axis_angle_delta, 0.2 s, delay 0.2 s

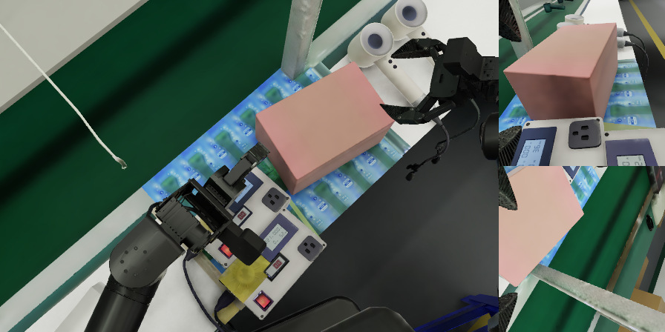R 484 -357 230, 56 57 -61, 78 -61 15, 95. L 451 -97 149, 37 -71 -60, -17 59 -79, 95. Camera 174 41 1142, 26 -11 -96, -39 -92 0

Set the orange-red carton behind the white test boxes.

right position: 3.0 1.0 -4.8; rotation: -0.38 -0.07 0.92 15.8
left position: 0.0 0.0 0.0; rotation: -0.18 -0.59 0.79 0.1
